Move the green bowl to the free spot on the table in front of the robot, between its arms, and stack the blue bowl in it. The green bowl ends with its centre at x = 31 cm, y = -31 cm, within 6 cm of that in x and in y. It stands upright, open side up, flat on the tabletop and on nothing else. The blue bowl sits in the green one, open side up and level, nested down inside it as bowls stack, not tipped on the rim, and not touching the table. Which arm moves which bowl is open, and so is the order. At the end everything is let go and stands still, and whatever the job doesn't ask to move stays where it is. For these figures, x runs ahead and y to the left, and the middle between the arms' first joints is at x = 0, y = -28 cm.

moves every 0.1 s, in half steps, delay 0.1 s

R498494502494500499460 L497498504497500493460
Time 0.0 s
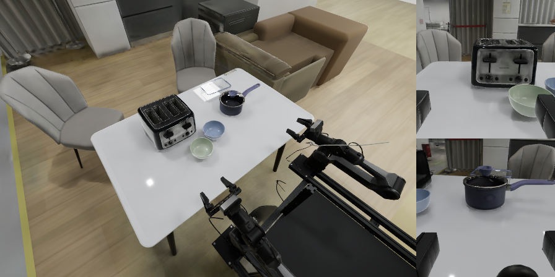C553 R612685406431512572572497569087 L504678319438497579579503562088

R497488506488502498460 L497496506494500489460
R489474512474504497471 L491490515491500476470
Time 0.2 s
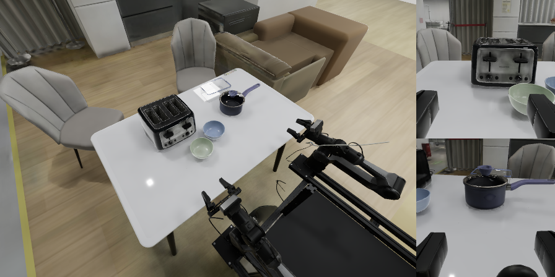C553 R612685407432516571572498569050 L504680319438503579579502562050

R482458519464504497491 L486476520490500467490
R472450527460506498500 L482462527491498464500
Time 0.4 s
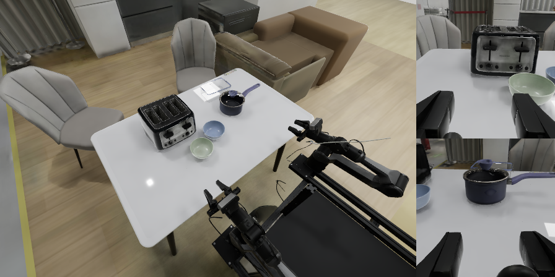C553 R611683407432522570572502569044 L503680320439510578579499562044

R467450532460506496500 L482460531491498462500
R456454536460506494500 L481462537491498462500
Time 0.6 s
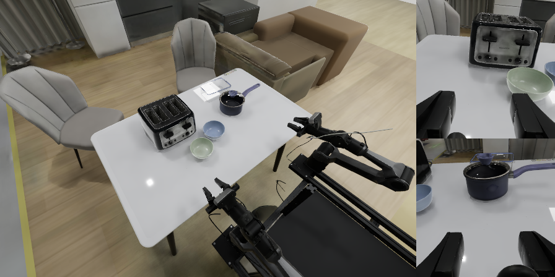C553 R609679410434530568573509567044 L502679323440520577578494563044

R450456537462504495500 L480464541491498462500
R440458537462504495500 L479466547491498464500
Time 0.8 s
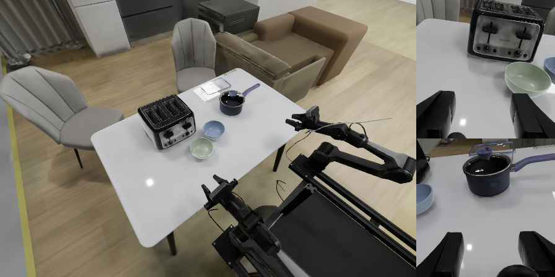C553 R605675413435539566575515565044 L501677325442531575576488564044

R431460537465502493500 L478468551491496464500
R452472527476502495500 L484472538497498475500
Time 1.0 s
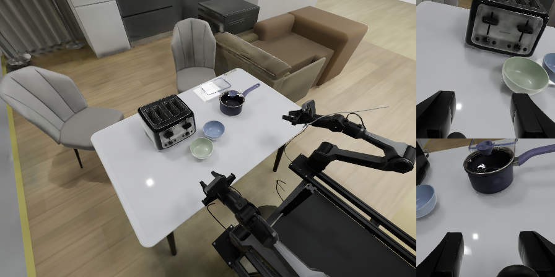C553 R598671416436548560575522562044 L499676330446542573573482565044

R452476527481502494500 L486474538498496477500
R443480530481502492500 L485476544494496476500
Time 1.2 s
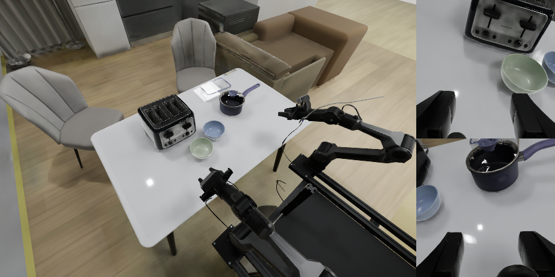C553 R596671418437552558576523561044 L498676331447545572572479566044

R448478526483502495500 L486474540496498479500
R444480528485502493500 L485474544496498481500
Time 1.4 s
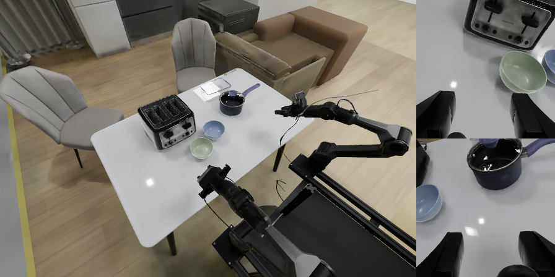C553 R589670421439558554577526558044 L496676335450553569569475568044

R437482528483502493500 L484478548494498480500
R442480525485502493500 L487478546496498481500
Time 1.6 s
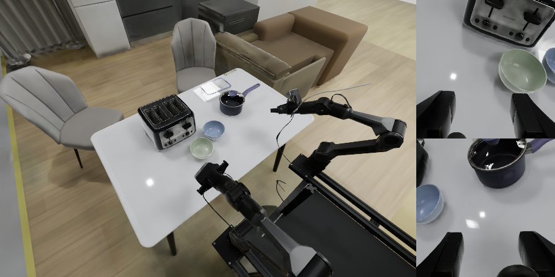C553 R585669423440561552578527557044 L495676338452557567567473570044

R438482525485502493500 L486480548494496480500
R434486524487502493500 L488484551491498482500
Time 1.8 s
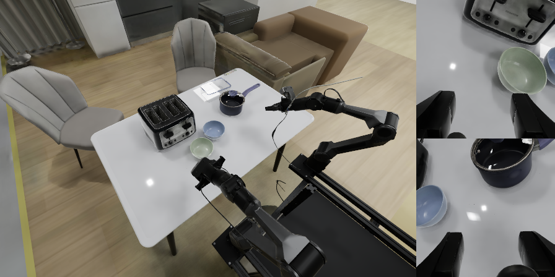C553 R579669425442565549578529555044 L493677342456562564564472571044

R437486522489502494500 L490480549496496481500
R435488520489504494500 L490484549493496482500
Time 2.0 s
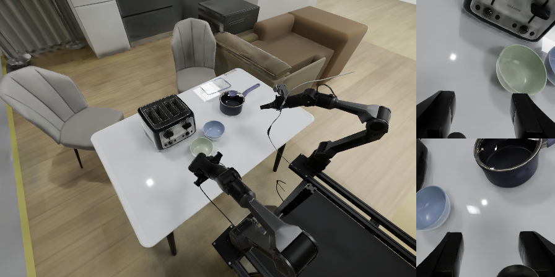C553 R572670427443569546579530553044 L492677346458567561561471574044

R433490517489504494500 L490486551493496482500
R434490516489504494500 L490486549493496482500
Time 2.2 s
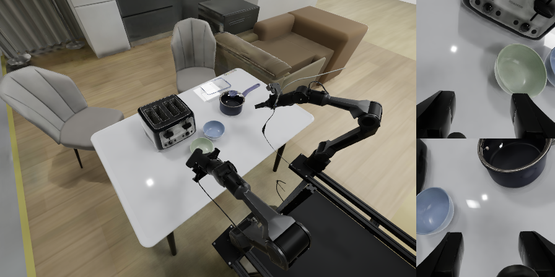C553 R566671429445572543580530551044 L491679350462572558558469575044

R432490513491504494500 L492488549493496484500
R433490511491504494500 L494488550493498484500
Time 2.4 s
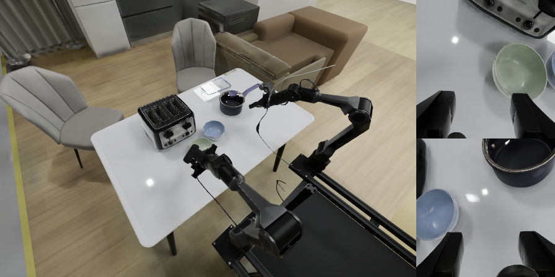C553 R559673430447575541581531549044 L489680354465576555555469577044

R433490509493504495500 L496490550493496484500
R434492505493504495500 L496492550493496484500
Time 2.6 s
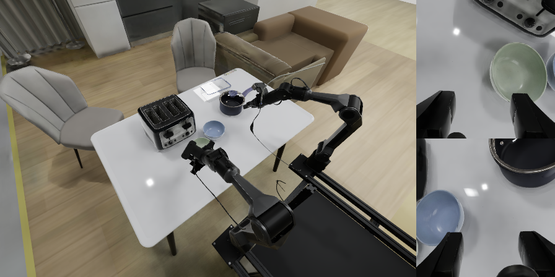C553 R551675432449577538583530548044 L488682358468579552553470579044

R435492501495504495500 L498492551493494484500
R437490500497504495500 L499492549493494484500
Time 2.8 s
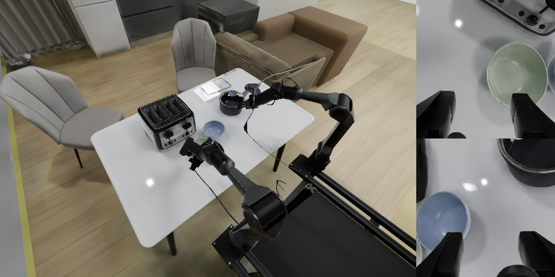C553 R544678432452580536584530546044 L487684363471583548550470581044

R465478499 L502482531496496491500
R466478497500504498500 L504482529496498491500
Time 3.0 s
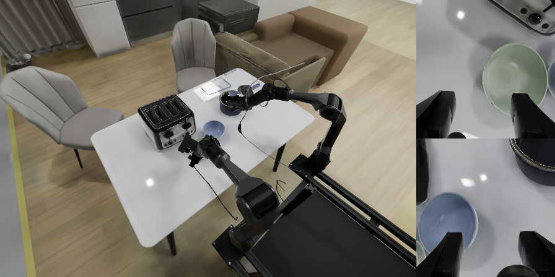C553 R537682432454582534585529544044 L486687367475586545546470583044

R458478494500506498500 L506484534494496491500
R451480492498506498500 L504488540494496489500
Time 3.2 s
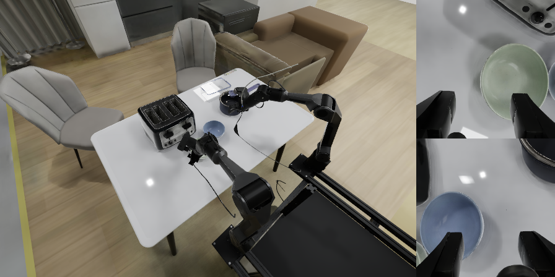C553 R533684432455583533585529544044 L485688370476587543545471584044

R463498489497506493500 L509504526490496488500
R480506488498504491500 L514512513488496489500
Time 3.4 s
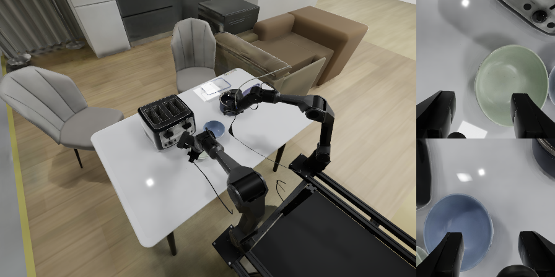C553 R527688431457585531587528541044 L485692373479590539543473586044

R496498491500504492500 L516506503487498491500
R511490494502502492500 L518498493491500494500
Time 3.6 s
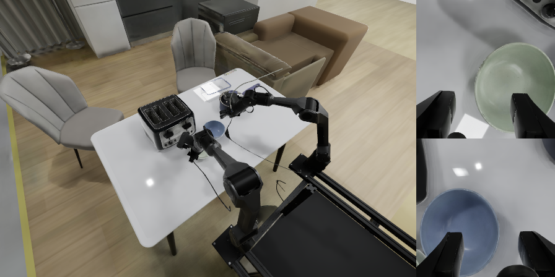C553 R525695430461587529588526540044 L485697374482592534540475588044

R521480498504502493500 L515490487493500495500
R527472499505502495500 L516486483494500497500
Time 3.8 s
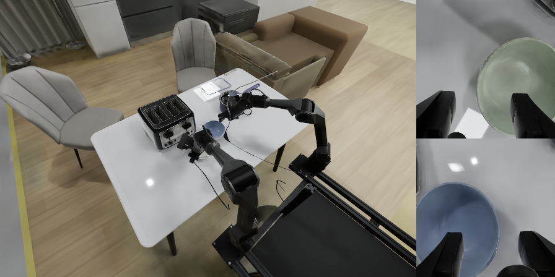C553 R525699429463589528588524540044 L486700374483593532540477589044

R529468500505502495500 L516484481494500497500
R529466500505502495500 L516482479494500497500
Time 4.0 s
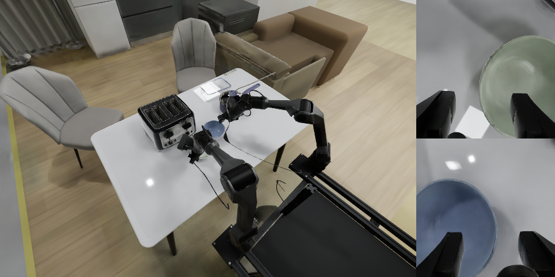C553 R525701429466590528589522540044 L486702374484594529539479589044

R526464501505500497500 L518480481
R524458501 L516474483
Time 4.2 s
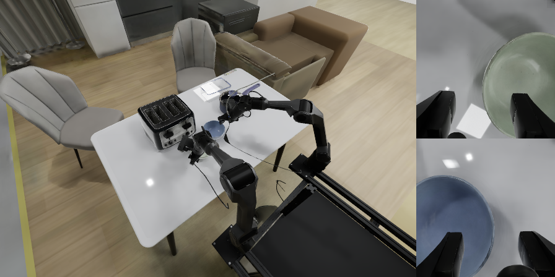C553 R526703429467590528589521540044 L486704373485595528539479590044

R524456501504500499500 L516472483498502498500
R524456501504502499500 L515472485498502500500
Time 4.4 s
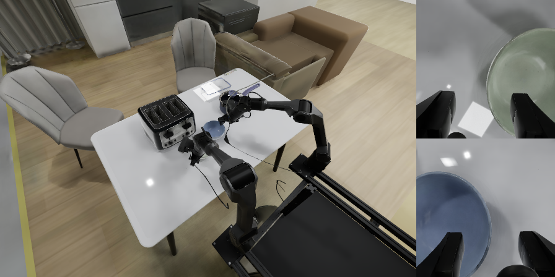C553 R526704428468591527590520540044 L487705372486595527539480590044

R524458501505502497500 L515474485498502500500
R524456501 L513474484
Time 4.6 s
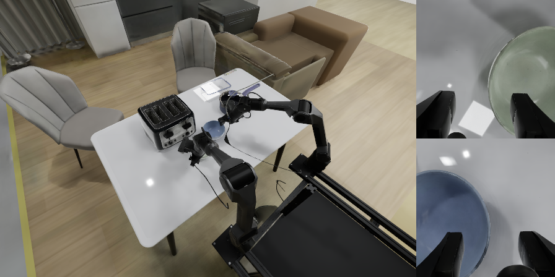C553 R526705428469591527590519540044 L487706372486596526539481590044

R524452501 L513468488
R524446501 L512464490
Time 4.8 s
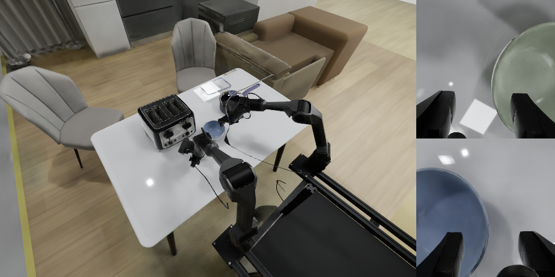C553 R526706428469591527590519539044 L487707371487596525539482590044

R522444502 L512460492
R522442502 L512460492
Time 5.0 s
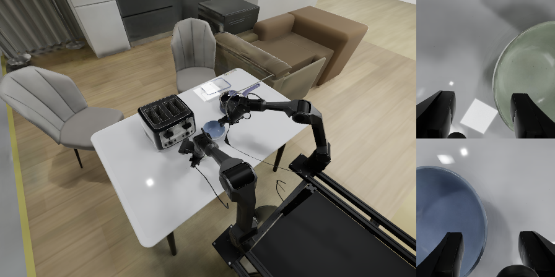C553 R527706428470592526590519539044 L487707371487596525539482590044

R522442502506500501500 L511458494
R522442502506500501500 L509458494
R522442502506500501500 L509458494
R520442502506500501500 L509458494
R520442502506500501500 L509458494
R520440502506500501500 L509458494
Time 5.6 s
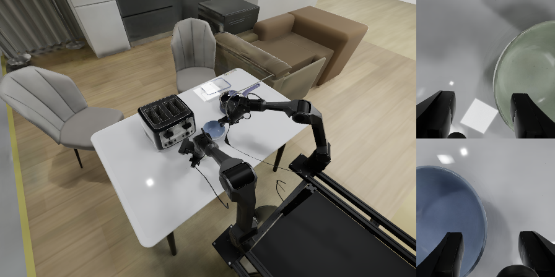C553 R527706428470592526590519539044 L487706371486596525539481590044

R520440502506500501500 L509464494
R520440502506500501500 L507472495
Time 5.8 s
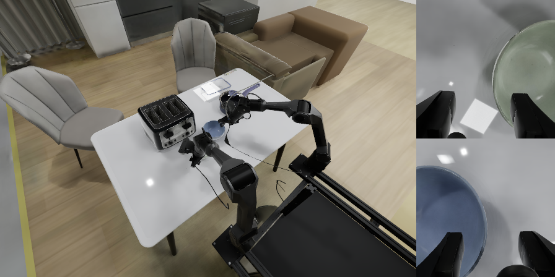C553 R527706428470592526590519539044 L488703370486596526539481590044

R520440502506500501500 L504484499
R520440502506500501500 L502490500
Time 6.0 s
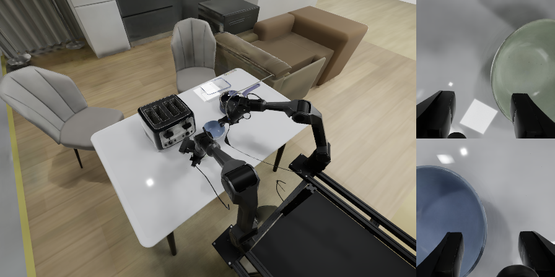C553 R527706428470592526590518539044 L488703370486596526539481590044

R518442503506500503500 L502490500
R511452504506500503500 L502490500
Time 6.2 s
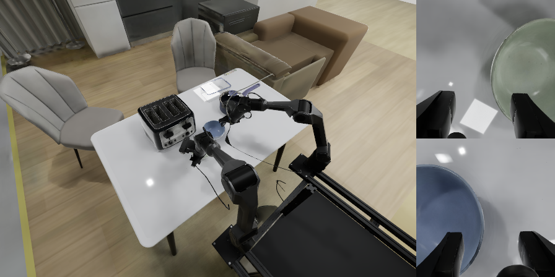C553 R528703428470592527590518539044 L488703370486596526539481590044

R506470503 L502490500
R504482501 L502490500
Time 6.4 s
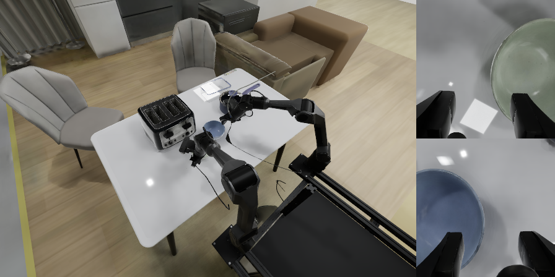C553 R529701428470591528590518539044 L488703370486596526539481590044

R504484501 L502490500
R502484502 L500492500
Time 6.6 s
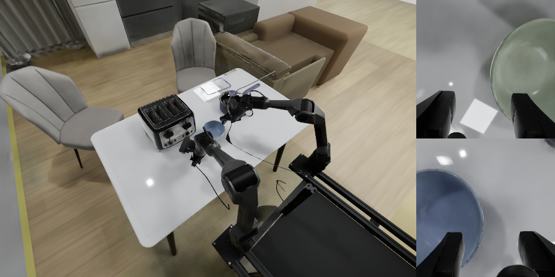C553 R529701428470591528590518539044 L489702370486596526540481590044

R502484502 L500496500
R502484502
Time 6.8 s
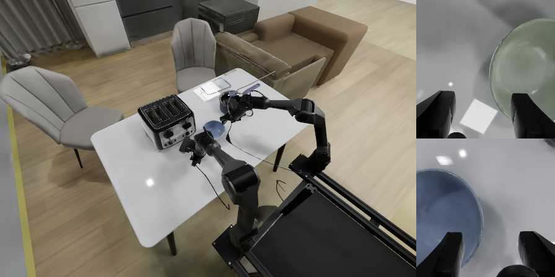C553 R529701428470591528590518539044 L489702370486595526540481590044

R502486502
R504486503
R504486503
R502486502
R502486500
R502486500
R502486502
R504486503
R504486503
R497498504 L497510506
R491510506 L496520511
R482532511503500505500 L489538522
R471554515 L485556534502500500500
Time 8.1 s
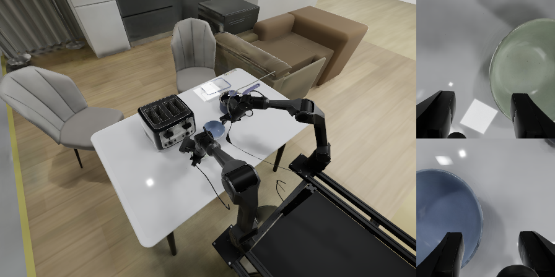C553 R528703428470591528590517540044 L488704371486596526540481590044

R469556514503500505500 L485556536
R475552511 L488550532506500501500
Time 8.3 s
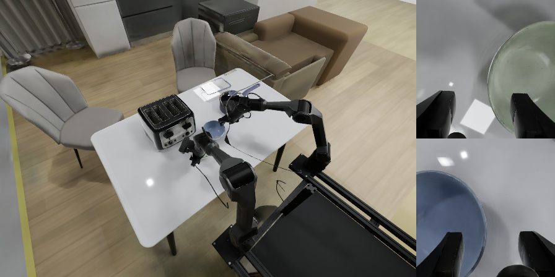C553 R526708429469591528590518540044 L487709374486596526540481590044

R482532509 L491534525
R484514507503502505500 L492524519
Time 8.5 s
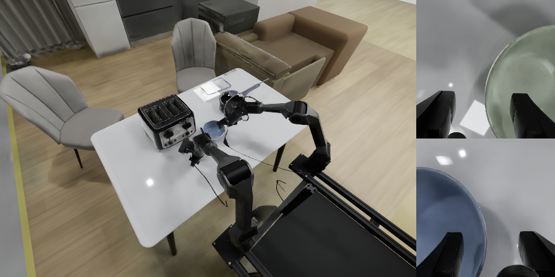C553 R525713430470591528590517540044 L486711375486595527540481590044

R489500506503502507460 L498516512502500500460
R491492506503502507460 L498512508502500500460
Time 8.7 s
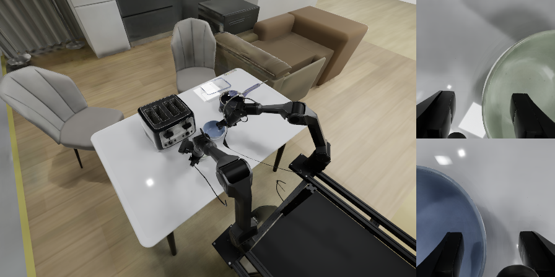C553 R524715430470591528590517540029 L486713376486595527540480590030

R493488505503500507471 L499506506502500500471
R495490503501500504491 L499504506502500500491
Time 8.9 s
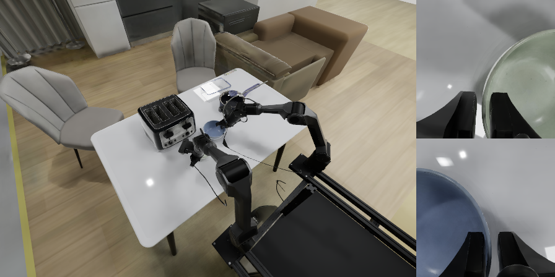C553 R524715430470591528590518540003 L486713376486595527540481590004

R495490503 L499504506
R495490503 L499504506
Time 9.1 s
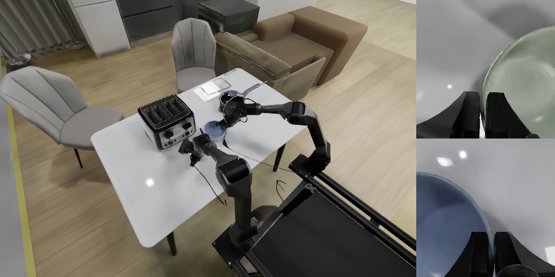C553 R524715430470591528590518540003 L486713376486595527540481590004

R496488501 L499504506
R499476506 L501496504
R502464509 L503486505
R513438517 L506474503500500500497
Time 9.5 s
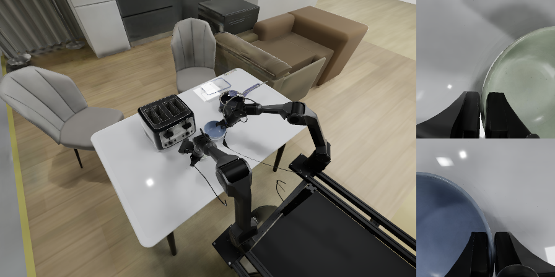C553 R524714430470591528590517541003 L486713376486595527540481589004

R520418524 L506464501
R519416526 L506464499498498500497
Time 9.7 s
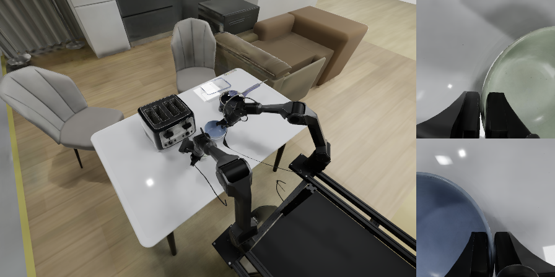C553 R525710432470591528590517541003 L487711377486596526540481590004

R518418524501502504497 L504470499
R517430520 L502478498
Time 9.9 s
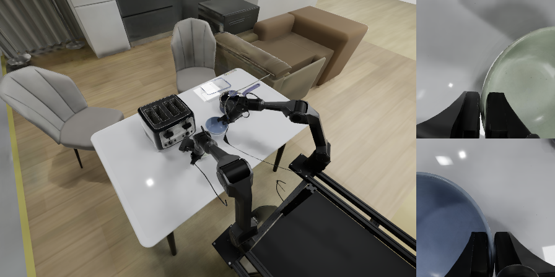C553 R526706434470591528590517541003 L487709377486596526540482590004

R515438515 L502482498
R514444513 L502484498
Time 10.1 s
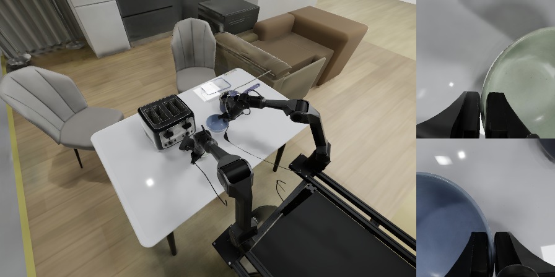C553 R527703435471591528590516541003 L487708376487596525540482590004

R510450512 L502484498
R508454510 L500486500
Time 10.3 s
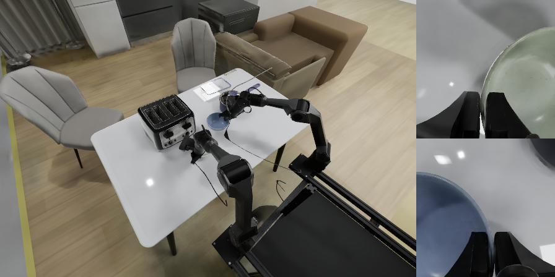C553 R528701435471592528590516541003 L487708376487596525540482590004

R508456510 L500488500
R508456510 L500490500
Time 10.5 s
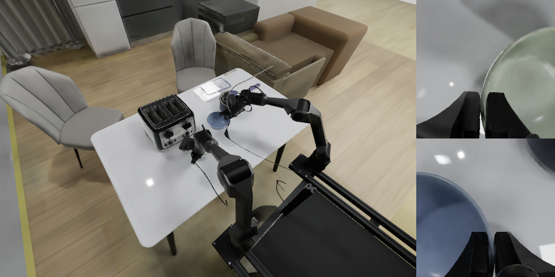C553 R529699436471592528590516541003 L487708376487596525540482590004

R508456510501502506497 L500490500
R506458509501502506498 L500490500
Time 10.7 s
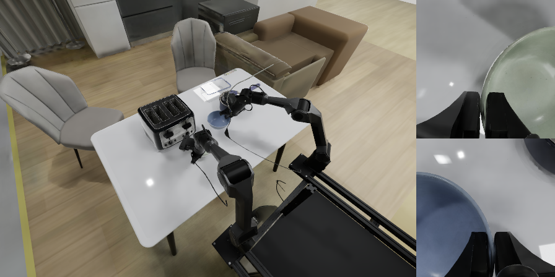C553 R529697436471592528590516541003 L487708376487596525540482590004

R505464507501502506497 L500490500
R503468505 L500490500
